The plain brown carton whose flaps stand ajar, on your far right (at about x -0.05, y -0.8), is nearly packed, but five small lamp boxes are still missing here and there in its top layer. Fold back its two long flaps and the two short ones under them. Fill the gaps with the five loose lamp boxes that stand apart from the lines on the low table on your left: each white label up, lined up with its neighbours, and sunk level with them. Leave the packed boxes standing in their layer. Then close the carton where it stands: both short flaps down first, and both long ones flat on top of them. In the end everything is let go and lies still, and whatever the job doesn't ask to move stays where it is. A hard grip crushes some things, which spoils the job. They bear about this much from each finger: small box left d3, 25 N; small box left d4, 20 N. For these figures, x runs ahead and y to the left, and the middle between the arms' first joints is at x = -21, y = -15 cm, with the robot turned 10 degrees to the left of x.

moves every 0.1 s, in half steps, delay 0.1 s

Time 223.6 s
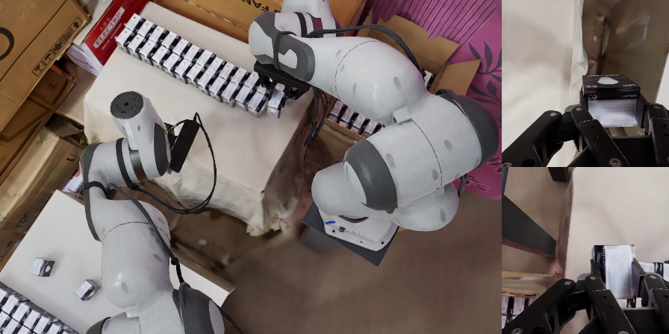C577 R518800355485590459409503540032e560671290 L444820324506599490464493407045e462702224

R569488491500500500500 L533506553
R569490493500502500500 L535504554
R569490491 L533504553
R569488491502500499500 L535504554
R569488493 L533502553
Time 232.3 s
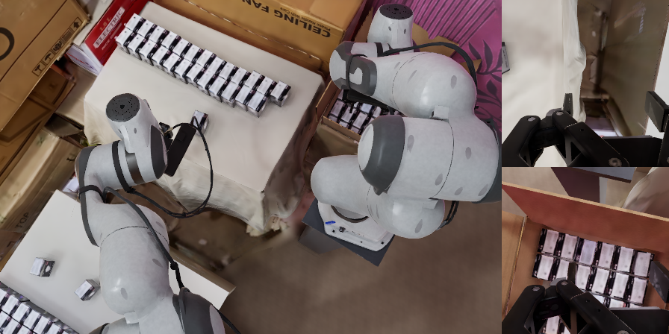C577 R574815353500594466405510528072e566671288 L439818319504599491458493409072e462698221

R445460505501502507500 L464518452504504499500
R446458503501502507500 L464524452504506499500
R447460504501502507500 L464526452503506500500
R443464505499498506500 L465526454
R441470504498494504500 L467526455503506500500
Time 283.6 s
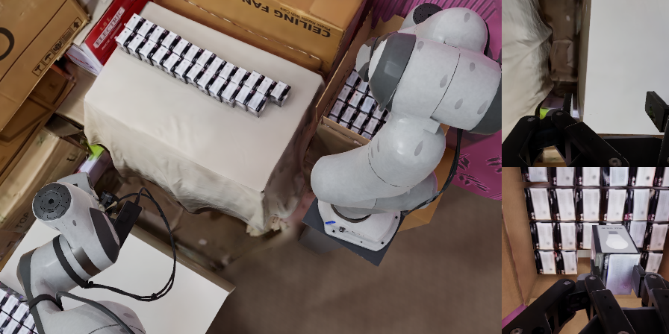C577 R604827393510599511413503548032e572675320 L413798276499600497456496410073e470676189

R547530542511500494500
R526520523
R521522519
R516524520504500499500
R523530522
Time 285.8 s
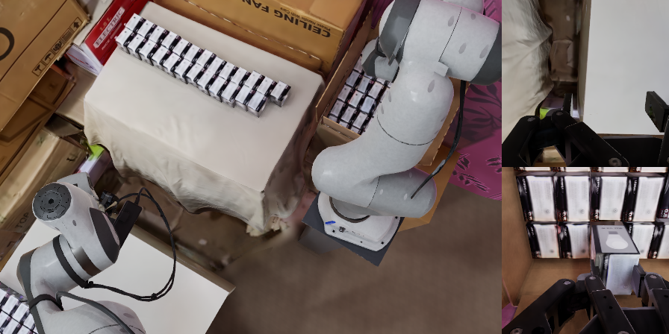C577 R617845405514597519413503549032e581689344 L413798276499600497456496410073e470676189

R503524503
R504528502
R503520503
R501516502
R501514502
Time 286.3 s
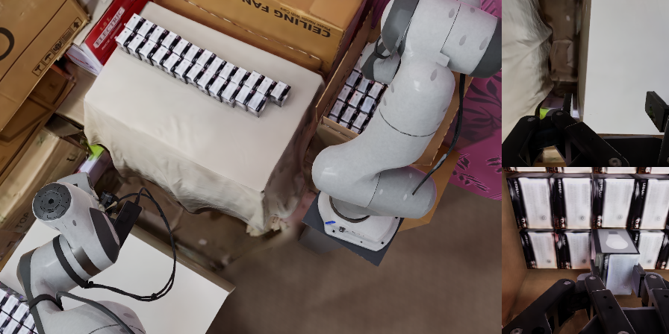C577 R617851405514597519413503549032e583694349 L413798276499600497456496410073e470676189

R503518500
R503518503
R500510503
R500508503
R501512502
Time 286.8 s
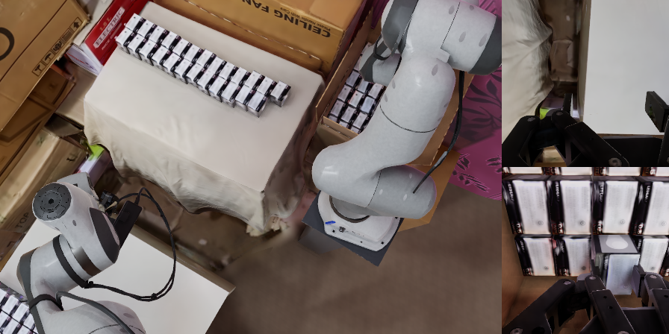C577 R617854405514597519413503549032e584697352 L413798276499600497456496410073e470676189

R503516500
R501512502
R501504502502500499510
R501498502502500499510
R500500500500500500508
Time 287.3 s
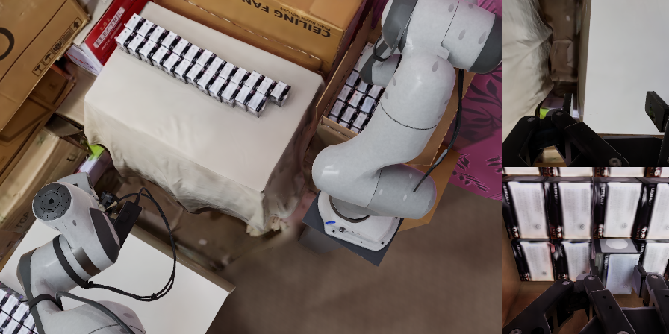C577 R617856405514597519413503549038e584698353 L413798276499600497456496410073e470676189

hold
hold
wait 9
R499476498
R496452495
R492436491
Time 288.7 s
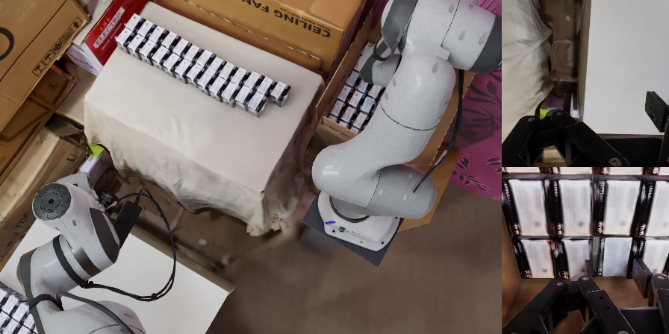C577 R617852406514597519413503549042e583695350 L413798276499600497456496410073e470676189

R493440488
R494446489
R494446489
R490440500502500499460
R486438511504500499460
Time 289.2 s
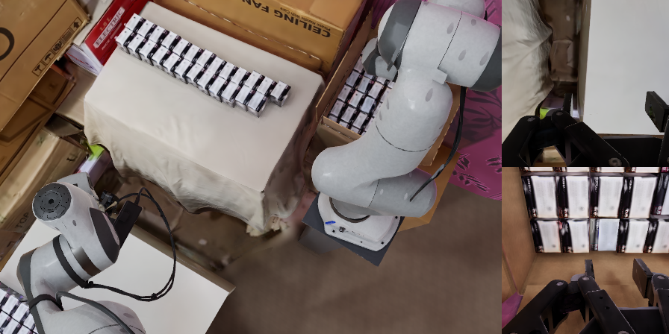C577 R616836404515597520413503549039e578684337 L413798276499600497456496410073e470676189

R484438518506500501461
R486438514506500501471
R487436513506500501481
R484438515506498501491
R486438514506498501500
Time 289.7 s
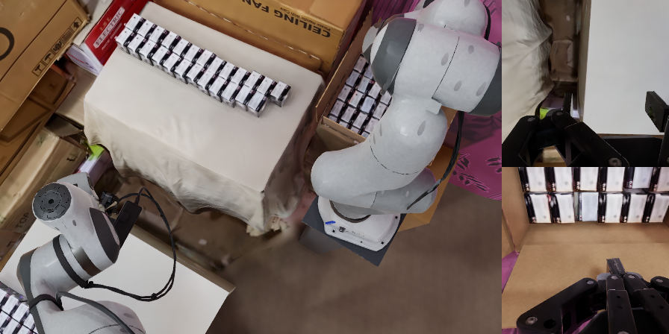C577 R612821409514596525413500549000e573677325 L413798276499600497456496410073e470676189

R486438514506500501500
R489444519506500501500
R497452525
R514472537503500500500
R522486549
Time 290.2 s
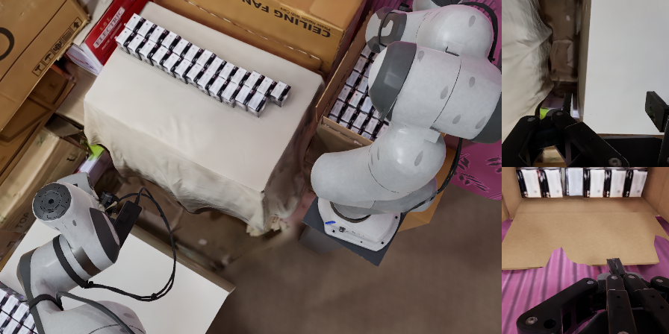C577 R611806415514594530412497548000e571674316 L413798276499600497456496410073e470676189

R522512544
R519528536501500502500
R512544521
R508552514
R494542489
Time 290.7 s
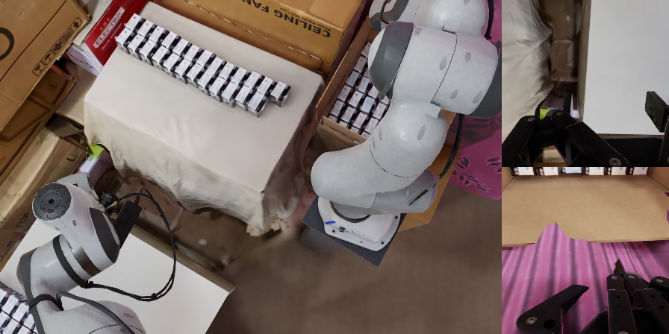C577 R615812424513594531413496548000e572677325 L413798276499600497456496410073e470676189

R485524471
R472510448
R468510441498498501500
R468518441495498507500
R472522446492498512500
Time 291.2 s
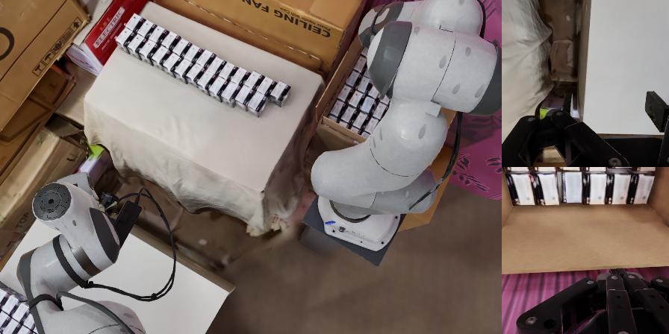C577 R610819414512595530412496548000e572677326 L413798276499600497456496410073e470676189

R476532450490498516500
R475538453489498519500
R479548461489498519500
R484556467488498517500
R490556478488498514500
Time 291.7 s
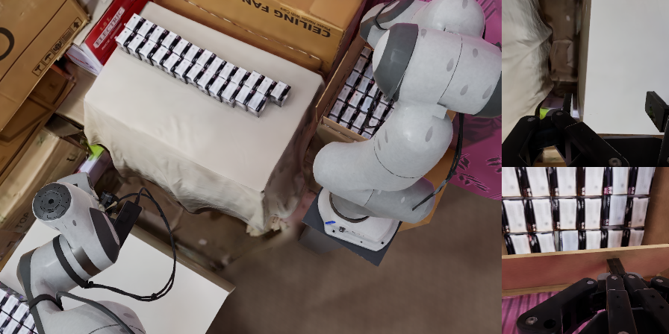C577 R603830400495598519413486548000e575678327 L413798276499600497456496410073e470676189

R492552483492498512500
R496542488496498508500
R494536489497498505500
R482504471491500505500
R471476454485500504500
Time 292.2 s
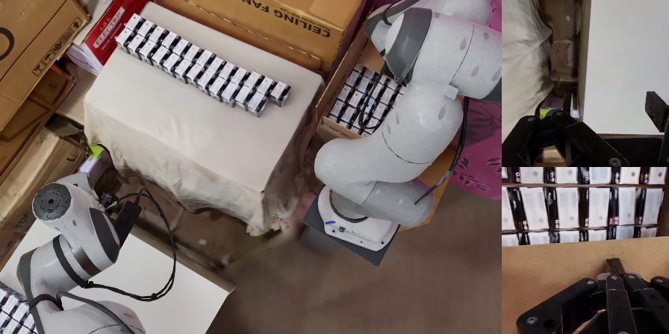C577 R600841395487598512414483548000e579681331 L413798276499600497456496410073e470676189

R465458441483498504500
R468460441481498502500
R472470443480498503500
R469468445481498505500
R468464444483500504500
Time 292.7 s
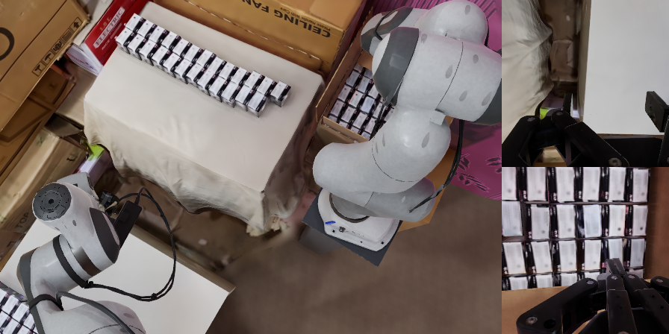C577 R592832382483598496414487549000e573675321 L413798276499600497456496410073e470676189

R468464444483500504500
R468466444481498502500
R469466445481498505500
R469466445483498504500
R467466447483498504500
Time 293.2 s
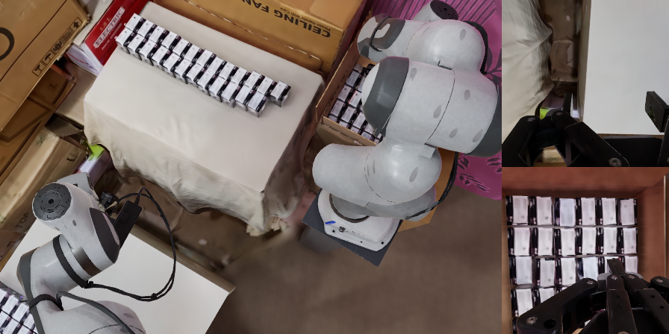C577 R583822366478595478414491550000e567672306 L413798276499600497456496410073e470676189

R466466445483498504500
R466466445481498505500
R469466445483500504500
R467466447483498504500
R467468447483498504500
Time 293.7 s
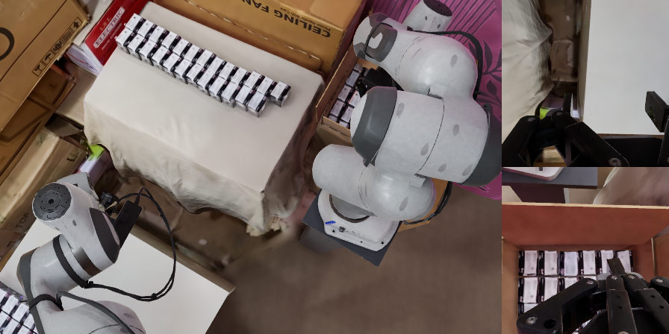C577 R575814353474589463413496550000e563671296 L413798276499600497456496410073e470676189

R469468445483498504500
R469476445483498504500
R467482442483498504500
R472508453490500503500
R478528463
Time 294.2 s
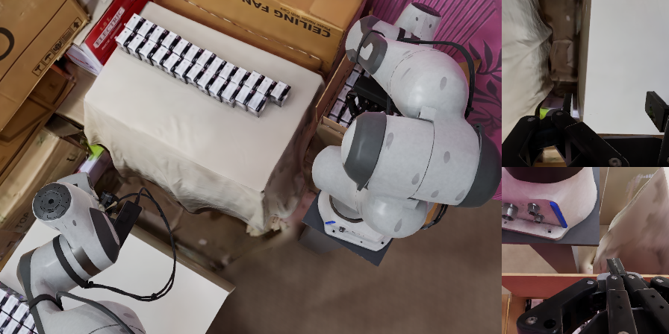C577 R566808339472581449413500549000e560671289 L413798276499600497456496410073e470676189

R486544473
R489548480
R508534517
R523520545
R533506563
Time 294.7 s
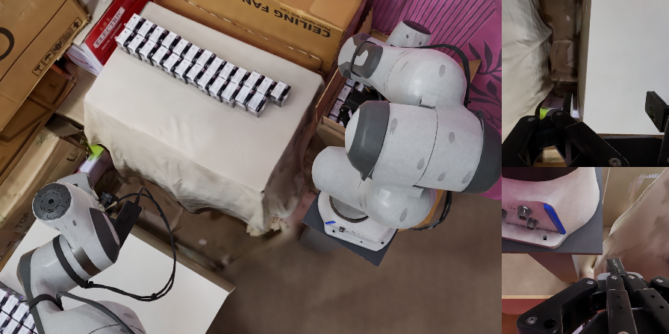C577 R566817338471581449413500549000e563671297 L413798276499600497456496410073e470676189

R536508561
R535516556500500503500
R535522556503500503500
R535534554504500505500
R530538550504500505500
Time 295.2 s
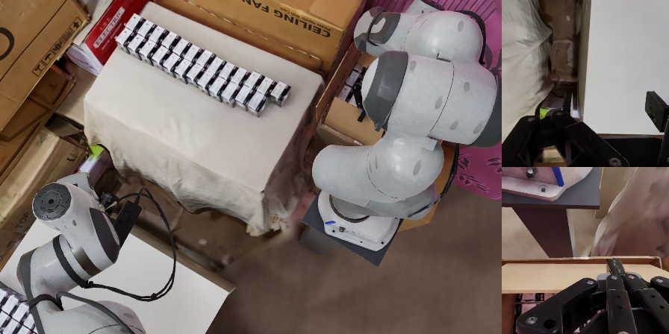C577 R574820352469581450413498550000e569673313 L413798276499600497456496410073e470676189

R528546544504502505500
R523548538504502505500
R513534523
R507528515501502502500
R506526513504502502500
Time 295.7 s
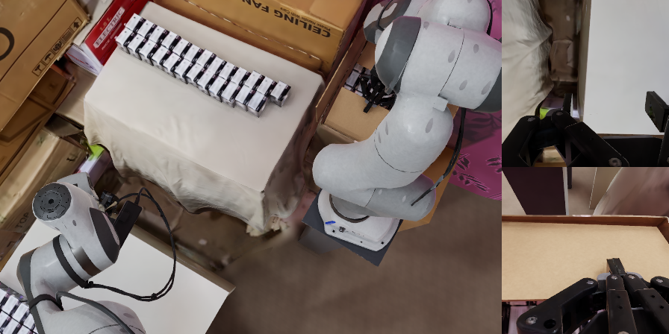C577 R580831361466581452414494551000e576679328 L413798276499600497456496410073e470676189

R506530511
R506528508
R503516507
R502512506
R503512503
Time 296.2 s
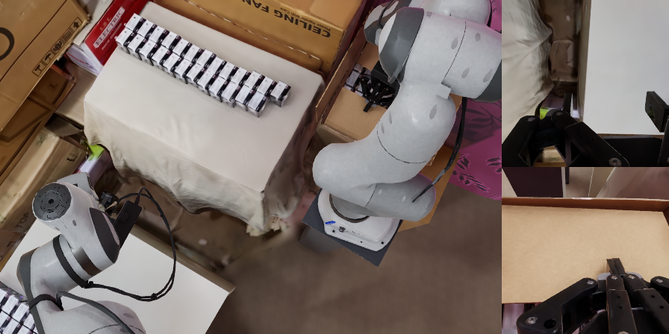C577 R581836363465582454414493551000e578682334 L413798276499600497456496410073e470676189

R501516502501500502500
R501518502
R503516503
R503512503
R500506503
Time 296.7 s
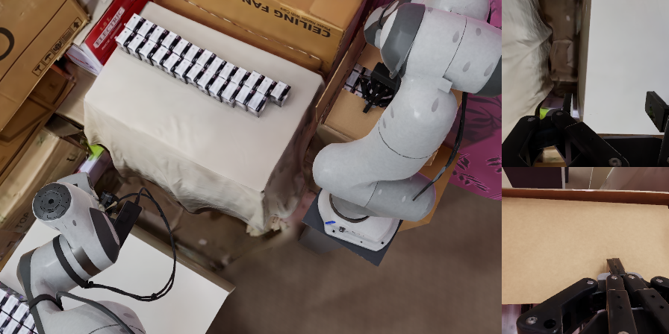C577 R582840364465581454414492551000e579683336 L413798276499600497456496410073e470676189

hold
hold
hold
R523484497506500495500
R549468494512500490500
R561454487514498486500
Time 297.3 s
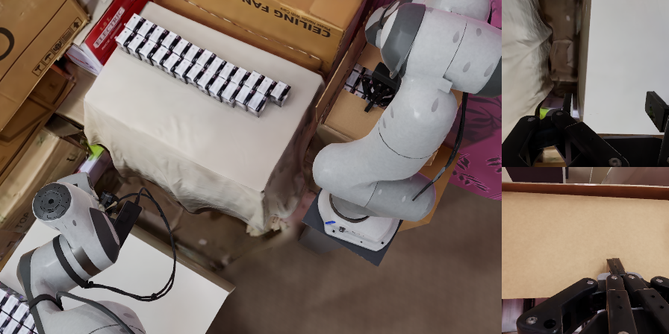C577 R585838364467584456414492551000e579683334 L413798276499600497456496410073e470676189

R557458485514498486500
R554464490513498484500
R558464489513500484500
R558460489512498486500
R555460489512498486500
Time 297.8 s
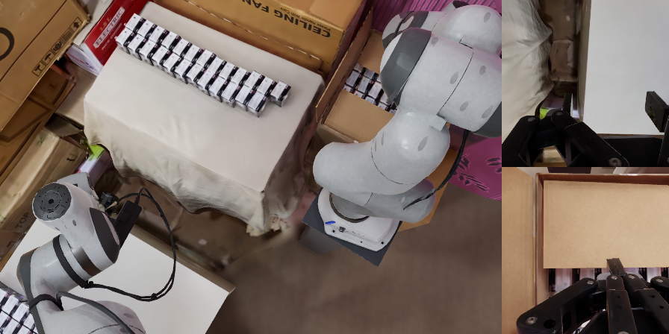C577 R600827362478592468413497549000e575675318 L413798276499600497456496410073e470676189

R555462489513498484500
R557462488514500486500
R556462486514500486500
R555462489512498486500
R554462490512498486500
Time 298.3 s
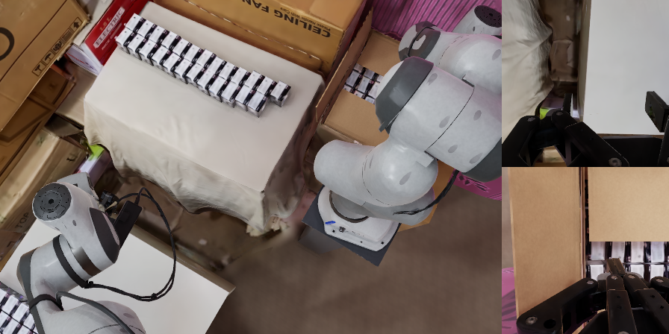C577 R615817361491598480413502549000e571671303 L413798276499600497456496410073e470676189

R557462491512500486500
R557466485513498487500
R556470481513498487500
R557482475510500490500
R559490471508498491500
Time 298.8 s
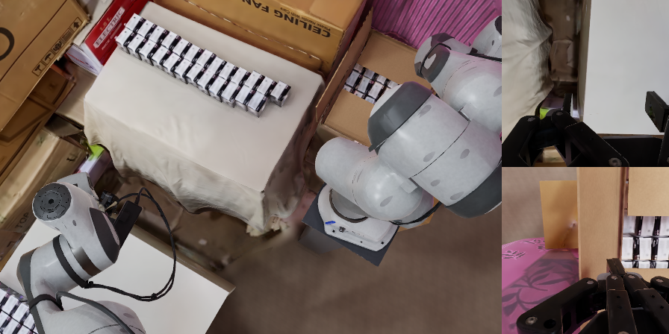C577 R630808358503600492413506549000e567671292 L413798276499600497456496410073e470676189

R551508474505498493500
R542520476503500495500
R524540488
R515550496
R494544505
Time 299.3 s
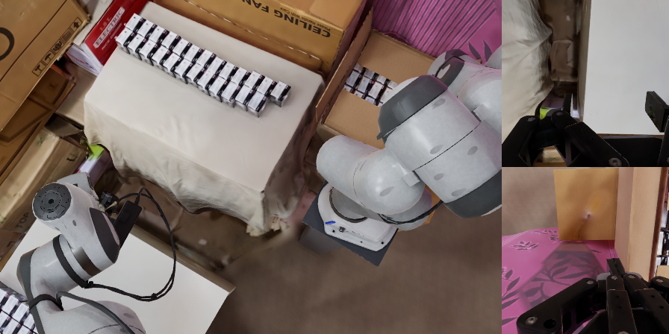C577 R640812352507600496413508549000e570671294 L413798276499600497456496410073e470676189

R482532512
R459504523
R447490530
R438484532
R437488530
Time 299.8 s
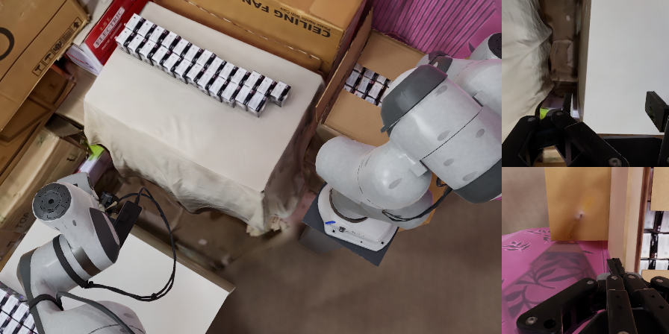C577 R632816358507600496413508548000e571671298 L413798276499600497456496410073e470676189

R440500530
R441506532
R443516531
R445524531
R450538530
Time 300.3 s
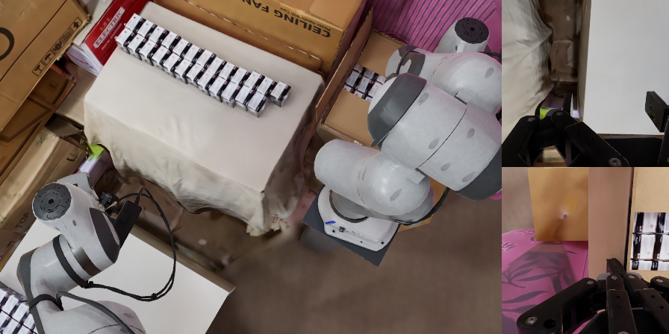C577 R615818367507600495413509548000e569671300 L413798276499600497456496410073e470676189

R453544528
R462550523
R468554521
R478556518
R481556515
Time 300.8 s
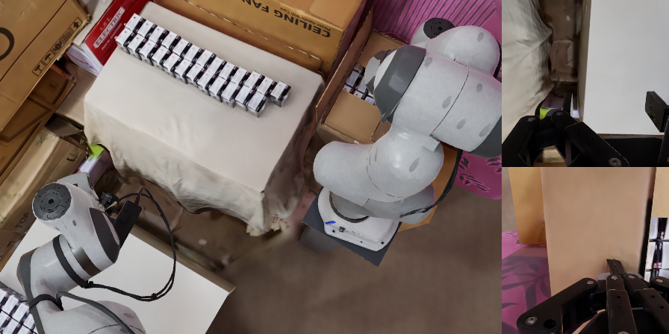C577 R605830372507600495413508548000e573673312 L413798276499600497456497410073e470676189

R489546512
R492536509
R472502497499500506500
R449474487498502514500
R437454482499502518500
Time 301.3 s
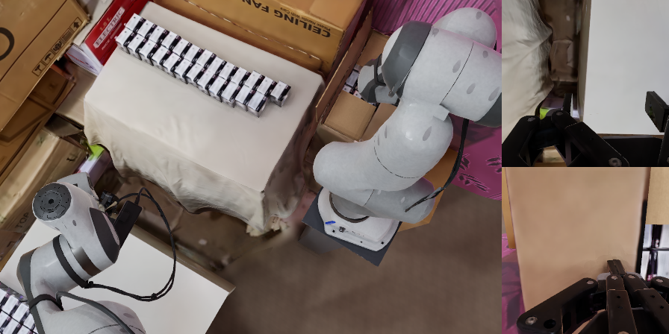C577 R600838373504600495413506549000e576676322 L413798276499600497456497410073e470676189

R439456482498502520500
R439464482498502520500
R439464485498502520500
R441462484499502518500
R439462482499502518500
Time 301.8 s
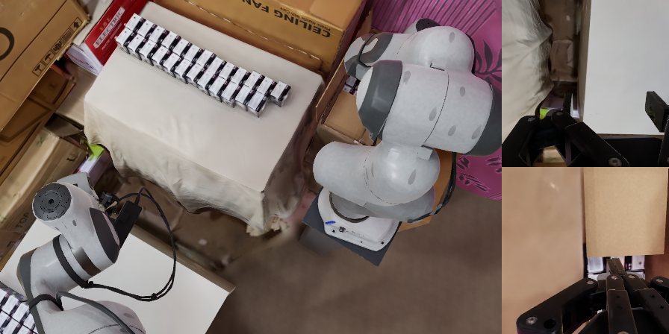C577 R584827369487599493414492551000e566672306 L413798276499600497456497410073e470676189

R441462484498502520500
R441462484497502518500
R443462484497502518500
R439462482499502518500
R439462482499502518500
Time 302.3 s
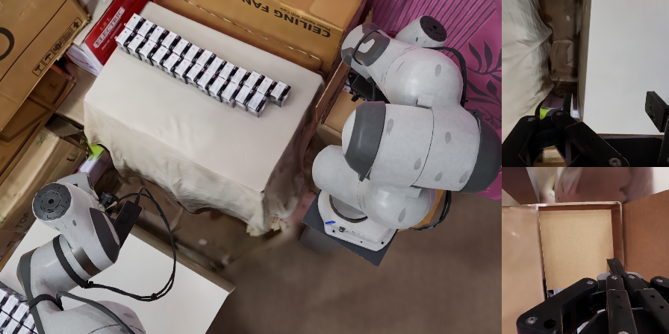C577 R568817365470595492418479553000e560671292 L413798276499600497456497410073e470676189

R441462481499502518500
R442464485497502518500
R443466489497502518500
R442472508497502515500
R443478522498502514500
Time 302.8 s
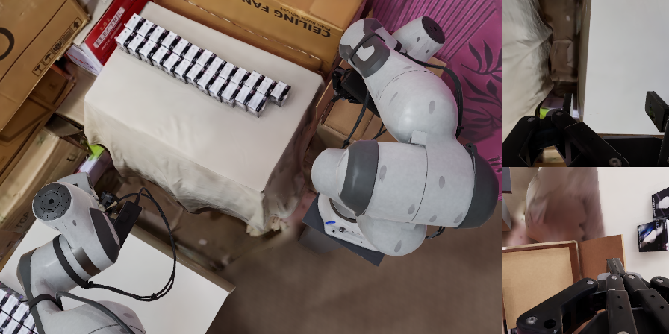C577 R553808362455589490423467554000e558672281 L413798276499600497456497410073e470676189

R450502527499502508500
R460522524499502506500
R475544517
R483552514
R510540497
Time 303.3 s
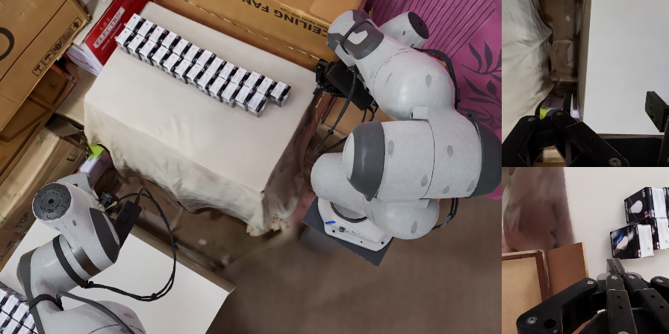C577 R542812367449586491426462556000e561671289 L413798276499600497456497410073e470676189

R532524485
R556506473500500500500
R561508464497498497500
R563514467496496488500
R563518473492496481500
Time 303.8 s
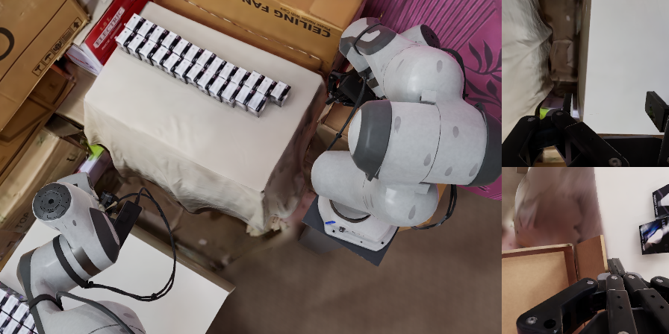C577 R553818362451587490425464556000e563671295 L413798276499600497456497410073e470676189

R561528477489496473500
R559538481487494472500
R559542481487494472528
R561538480489496473528
R562528478490498478525
